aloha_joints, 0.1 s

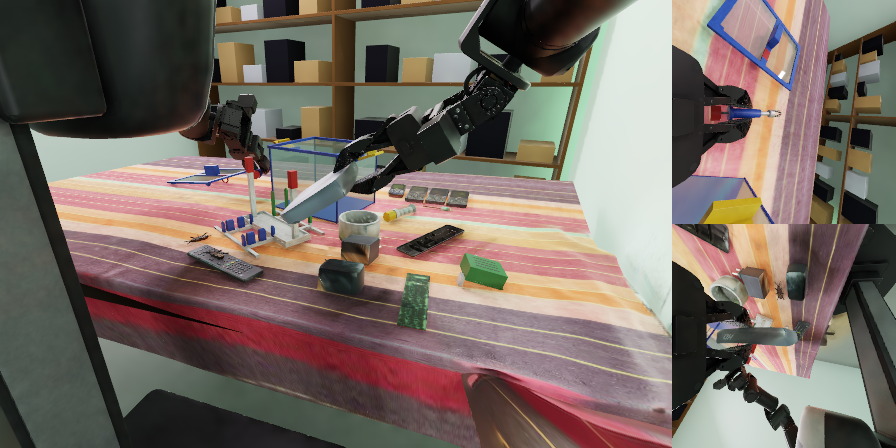R joints 52 -64 -37 -118 82 -65 -25, 207 -247 167, 12 83 -54, -9 55 83, 31. L joints -49 32 -77 -85 91 5 61, 592 140 61, 73 13 -67, 17 -99 0, 18. Camera -361 -415 321, 88 28 -38, 31 -95 0
[-0.853, 0.566, -1.335, -1.490, 1.580, 0.083, 1.062, 0.19, 0.909, -1.111, -0.638, -2.055, 1.427, -1.138, -0.432, 0.33]

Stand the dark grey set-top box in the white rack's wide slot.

[-0.853, 0.566, -1.335, -1.490, 1.580, 0.083, 1.062, 0.00, 0.886, -1.310, -0.666, -2.092, 1.353, -1.118, -0.302, 0.00]
